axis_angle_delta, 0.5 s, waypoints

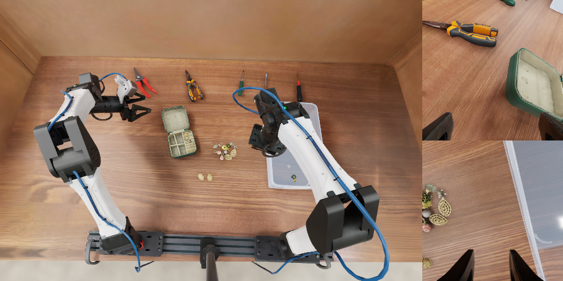R 303 -161 133, 6 1 -100, -30 -95 -3, 28. L 471 255 95, 33 -81 -48, -86 -47 19, 68. Camera 31 -4 857, 37 1 -93, 3 -100 0

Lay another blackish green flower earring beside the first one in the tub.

right position: 4.8 9.8 -8.0; rotation: 0.09 0.08 -0.99 23.5; gripper: 2.7
left position: 0.0 0.0 0.0; rotation: -0.31 0.54 -0.78 0.1; gripper: 6.9
